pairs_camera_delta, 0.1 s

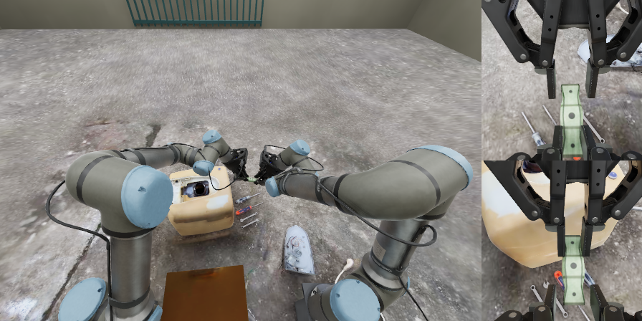R 82 99 1002, -56 48 67, 14 -75 65, 36. L 26 89 1004, 51 62 60, -14 74 -65, 20. Camera 1191, 3 -66 -75

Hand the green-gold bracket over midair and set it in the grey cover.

R: position x=-7 y=+0 z=+1 grip=+1 | L: position x=+0 y=+0 z=+0 grip=-20
